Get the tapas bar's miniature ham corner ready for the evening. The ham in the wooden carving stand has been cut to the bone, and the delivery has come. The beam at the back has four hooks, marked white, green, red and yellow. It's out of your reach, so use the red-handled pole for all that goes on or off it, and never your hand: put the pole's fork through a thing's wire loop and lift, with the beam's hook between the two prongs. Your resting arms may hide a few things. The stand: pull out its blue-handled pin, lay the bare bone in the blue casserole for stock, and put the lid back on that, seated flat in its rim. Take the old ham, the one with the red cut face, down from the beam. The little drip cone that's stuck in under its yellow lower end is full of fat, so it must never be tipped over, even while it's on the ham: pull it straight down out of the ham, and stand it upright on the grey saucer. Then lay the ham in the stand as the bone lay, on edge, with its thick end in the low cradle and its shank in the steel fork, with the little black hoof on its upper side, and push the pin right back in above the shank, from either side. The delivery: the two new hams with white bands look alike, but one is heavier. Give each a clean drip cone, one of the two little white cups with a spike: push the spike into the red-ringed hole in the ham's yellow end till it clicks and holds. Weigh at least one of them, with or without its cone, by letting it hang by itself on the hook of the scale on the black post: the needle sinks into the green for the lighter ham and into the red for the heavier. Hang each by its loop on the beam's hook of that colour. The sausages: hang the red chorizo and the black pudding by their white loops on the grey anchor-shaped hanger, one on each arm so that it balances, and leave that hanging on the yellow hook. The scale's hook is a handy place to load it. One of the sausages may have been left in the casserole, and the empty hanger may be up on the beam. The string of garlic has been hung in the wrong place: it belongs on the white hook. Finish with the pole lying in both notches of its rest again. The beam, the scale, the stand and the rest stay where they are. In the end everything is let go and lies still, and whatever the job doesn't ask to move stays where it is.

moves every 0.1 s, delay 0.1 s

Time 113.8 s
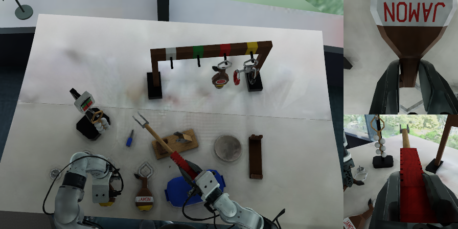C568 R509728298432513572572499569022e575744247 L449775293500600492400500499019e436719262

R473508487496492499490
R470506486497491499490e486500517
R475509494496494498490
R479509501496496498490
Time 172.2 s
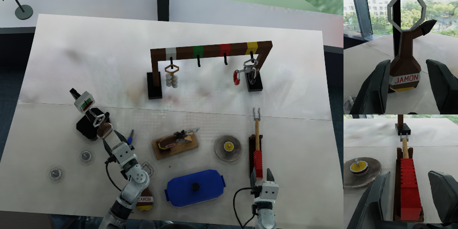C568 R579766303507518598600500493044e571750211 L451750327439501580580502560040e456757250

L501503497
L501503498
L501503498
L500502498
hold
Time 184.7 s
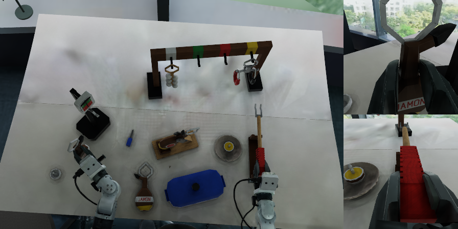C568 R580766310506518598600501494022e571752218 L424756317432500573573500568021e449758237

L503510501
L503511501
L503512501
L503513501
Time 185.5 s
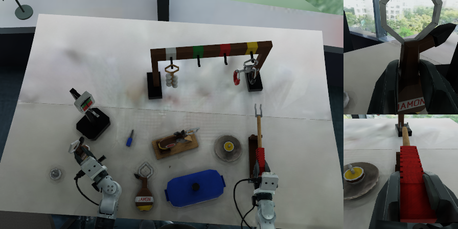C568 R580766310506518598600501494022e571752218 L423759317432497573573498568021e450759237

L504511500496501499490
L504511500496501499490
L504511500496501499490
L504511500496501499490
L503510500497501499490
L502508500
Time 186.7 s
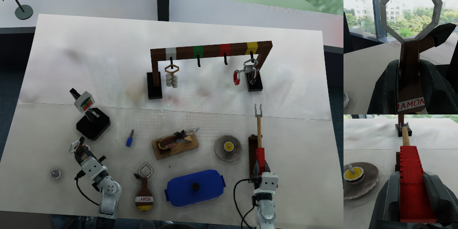C568 R580766310506518598600500494022e571752218 L424759317432497573573500568021e450759237

R471484504501481501490 L504476499497502498490
R466483504501479502490 L501465498
R465482502501478502490 L497457489500508498490
R465483500501478502490 L496458482498514495490
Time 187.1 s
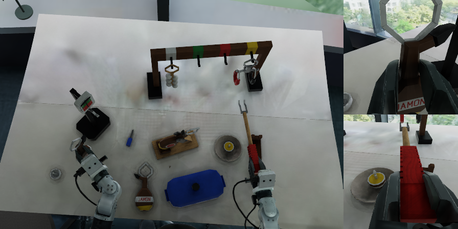C568 R571761312485516598599500515022e575749220 L425755317435505576576503565021e446757235

R466482498501478502490 L500459480499519494490
R466482496500478502490 L505460485501521493490
R468482495500478501490 L509462490504522494490
R468482493500478501490 L511463495506522496490
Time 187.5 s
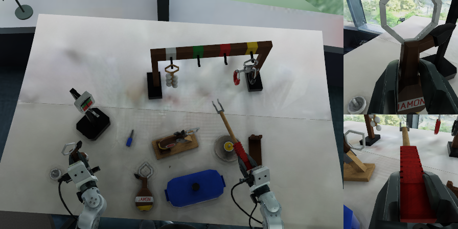C568 R560754312460514590591501541022e578746223 L425746310454516587589502546021e437749226

R470482492500478501490 L513465497508522497490
R471482491500478501490 L512466496508522498490
R472482490500478501490 L512468495508521499490
R474483489499478501490 L512469494508521499490
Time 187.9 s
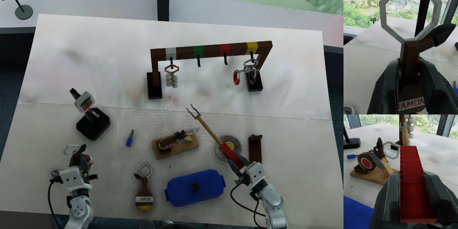C568 R549747309436513576577499564022e581742227 L431740308482516597598496519021e434743218

R476483487498479501490 L511472493507521499490
R478483487498479500490 L510474492507521499490
R478483486498479500490 L510476491507521499490
R479483486499479500490 L510478490507521499490
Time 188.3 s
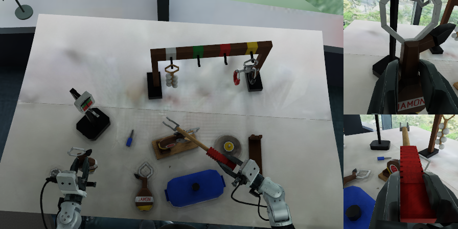C568 R539740305418514556556498583022e583739233 L437736305510514599599492491021e433739214

R481484485498479500490 L510481489507522499490
R483483484498479500490 L511483488507522499490
R484483484497480499490 L510486487506521500490
R485483483497480499490 L511489486506521500490
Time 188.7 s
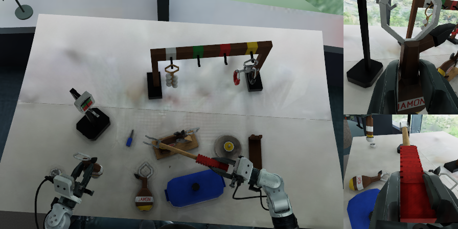C568 R531733299406515531531497595022e584735240 L442733300538510592592488463021e432737213

R486483483497480499490 L511491484506521500490
R487483483497480499490 L511494484506521499490
R490484484497481499490 L513497483505522499490
R492485486496483499490 L513499483505522500490
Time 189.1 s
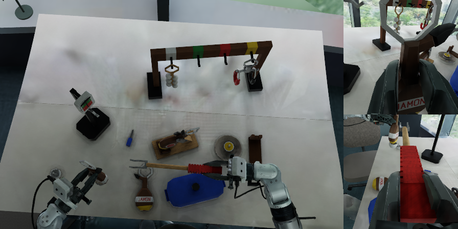C568 R525727293402518505505497600022e583731247 L448733294562506578578486439021e432736213

R496491492496490500490 L515500485506522501490
R499495498497497501490 L515501488507521501490
R501498501 L517502491508521502490
R501497502 L517502494508521503490
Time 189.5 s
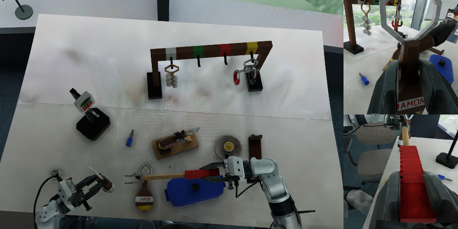C568 R523724289402520493493499600022e582729251 L454735289581501558558488419021e431737217

R501496502 L511500497506514503490
R501496502 L509501498505511503490
R501496503 L509500497505511502490
R500497502 L509499498506512502490
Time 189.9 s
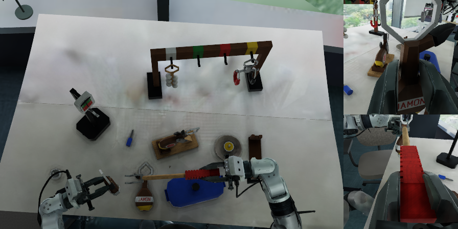C568 R523724289402519493493500600022e582729251 L460737287591500541541492409021e431739222

R500498501 L506498499505509502490
Re502494499 L505498500505507503490e495492508
Re503494499 L505498500505507503490e495490507
L505496499506507501490
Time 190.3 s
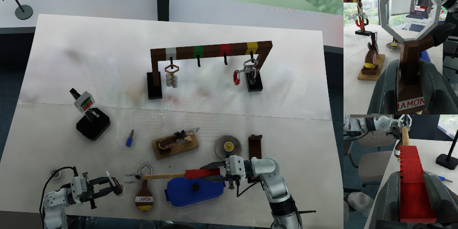C568 R523723289402518493493500600022e583728251 L463739286595501530530494405021e430739226

L505496500505507500490
L504495500505505501490
L501495501504503501490
L498495501504501501490
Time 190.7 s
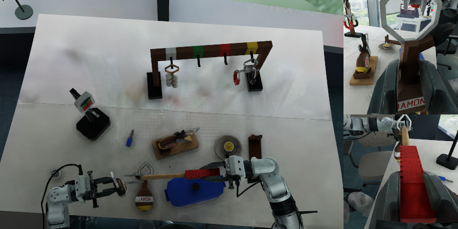C568 R523724289402518493493500600022e583727250 L466740285598500521521496402021e430738229

L497494502504500501490
L497493503504499501490
L498493503505499501490
L498494502504499500490
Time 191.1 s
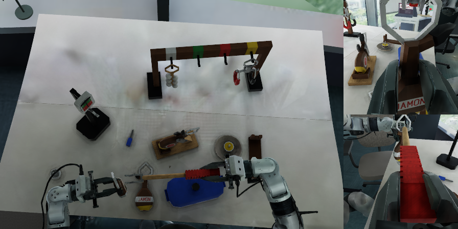C568 R523724289402518493493500600022e583727250 L466740285598501520520497402021e429738229

L498495502503499500490e498495500
L498496501e498495500
hold
hold
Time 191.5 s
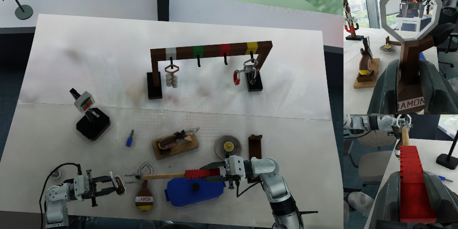C568 R523724289402518493493500600022e583727250 L465738286598501521521501402021e429737229

hold
hold
hold
hold
hold
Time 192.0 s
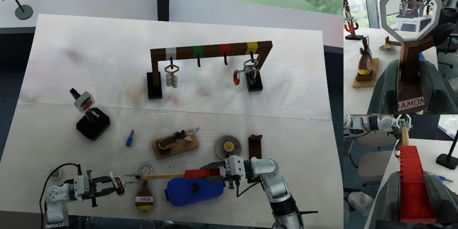C568 R523724289402518493493500600022e583727250 L465738285598500521521500402021e429737229

hold
L505500501
L510499501
L515499500
L515498500
L514499500
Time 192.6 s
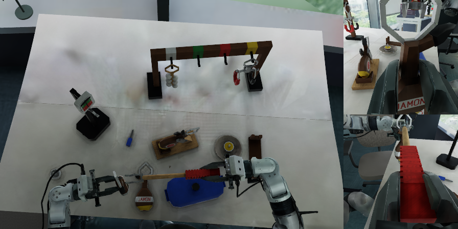C568 R523724289402518493493500600022e583727250 L468738286598501522522500402021e429737229

L513499500
L513500500e498495500
L513500500e498495501
L513501500
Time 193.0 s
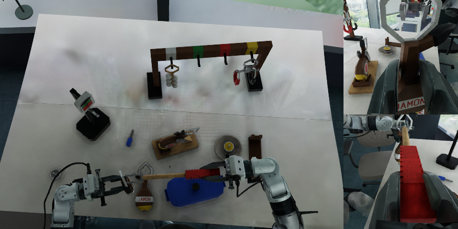C568 R523724289402518493493500600022e583727250 L472738286598501522522499402021e429736229

L512501500
L510504500
L509506500
L506508500
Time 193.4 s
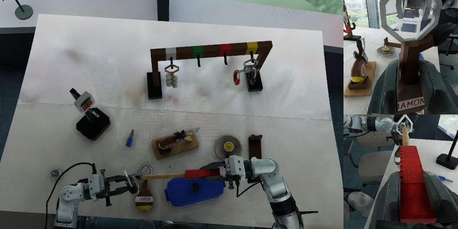C568 R523724289402518493493500600022e583727250 L475739286598501522522499402021e429736229

L503510499
L502507500
L501505500
L501503500500500501522
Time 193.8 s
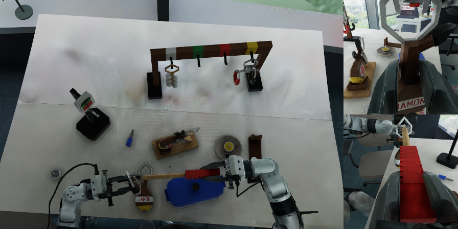C568 R523724290402518493493501600022e583727250 L476741286598500521521500402021e430738229

L501503499500500501522
L501502499500500500515
L501502499
hold
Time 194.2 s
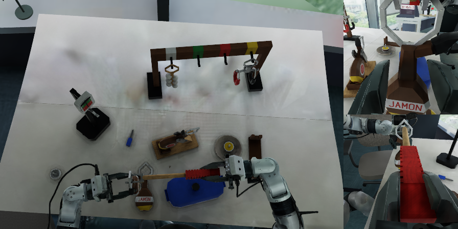C568 R523724290402518493493500600022e583727250 L476742286598500521521500402042e430738229

hold
hold
L493500498
L486500496
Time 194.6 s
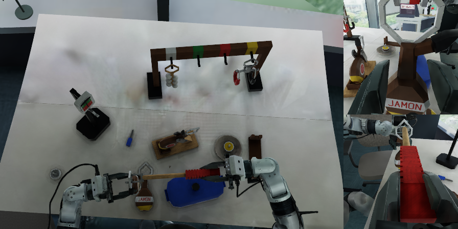C568 R523724290402518493493500600022e583727250 L476742286598500521521500402042e430738229

L481499497
L482497498
L484497499e496490500
L486498499e496490501
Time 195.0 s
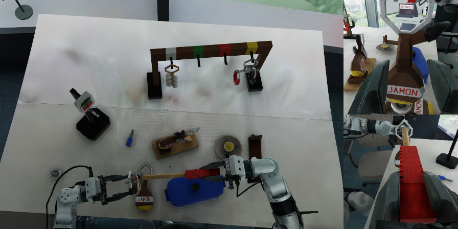C568 R523724290402518493493500600022e583727250 L471742285598500521521500402042e429738228

L490498499
L491499499
L491499499
L490499499
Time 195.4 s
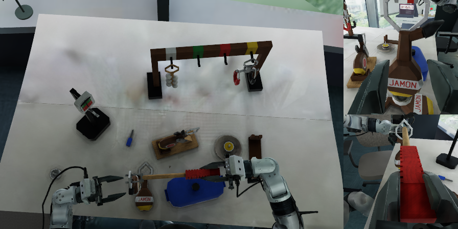C568 R523724290402518493493500600022e583727250 L468742284598500521521500402042e429736228

L491498500
L493497501
L495497501e497493502
L497497501e497493502
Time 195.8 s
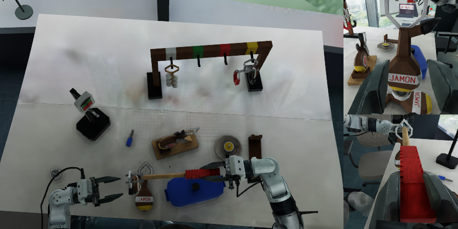C568 R523724290402518493493500600022e583727250 L466742284598500521521500402042e429735228

L498499501
L498500502
L498500502
L499499501
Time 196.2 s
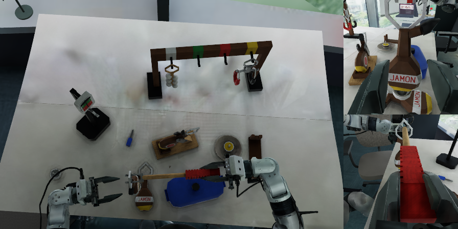C568 R523724290402518493493500600022e583727250 L466742284598500521521500402042e428734228

hold
hold
hold
hold
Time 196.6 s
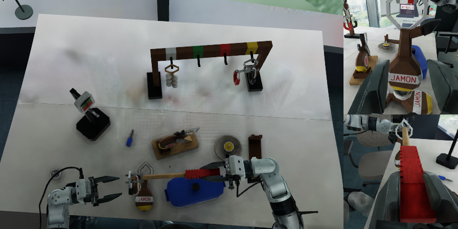C568 R523724290402518493493500600022e583727250 L466742284598500521521500402042e428734228

R497496510500507500490
R494493519500514501490
R494491526500520501490
R495490528501522500490
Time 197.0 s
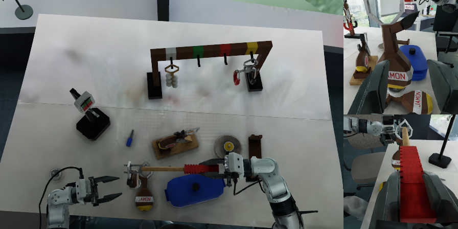C568 R522722294402517504504500600022e583727251 L466742284598500521521500402042e428734228

R499491528500523500490
R502491528501523500490 Le498493502
R505492527501523500490 L508507502501504504500e499496508
R507494526501523500490 L517516503503507508500
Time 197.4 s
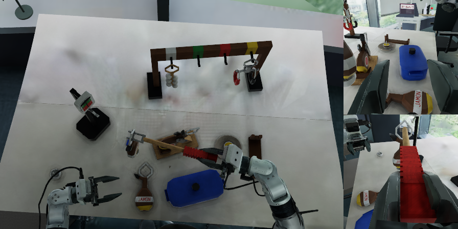C568 R522720304406517531531500595022e583726250 L466742284598501520520501402042e428733229

R511495524501523500490 L524523505505510511500
R513495523501524500490 L528527503506513513500
R516496521501524500490 L528526502508514514500
R518497520502523500490 L527525500508514515500
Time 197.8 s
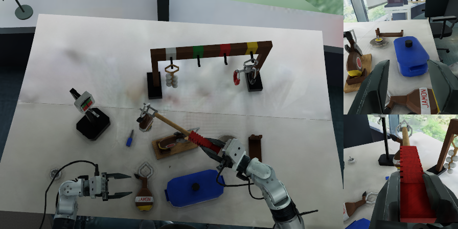C568 R526719312419518556557501582022e584727250 L475747286599511508507512401042e429735235

R520498518502523500490 L525523499508515515500
R521497517502523500490 L524521498508516514500
R523497513502524500490 L522519496509516513500e505499521
R525498512503524500490 L520519496509516513500e504497520
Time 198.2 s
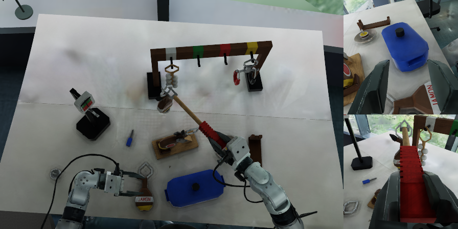C568 R533720318438519576577502563022e584728248 L484754286596527493486523404042e431738243

R528499509503524499490 L517518496509516513500
R529498507503524499490 L516517496509515513500
R530498504503524499490 L514516496510516513500
R531499502503523500490 L512515496510516513500
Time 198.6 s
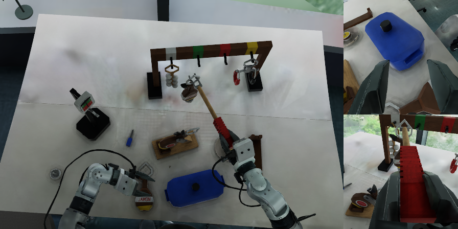C568 R542721321462520590592501539022e584730246 L489759285588543480465531411042e434737249

R532499501503523500490 L510514496511517513500e506493519
R532497501503523499490e497509499 L508514497511516513500e505490519
R519494512504515499490e493506509 L506514497510516513500
R508494522503508499490 L504514498510516513500
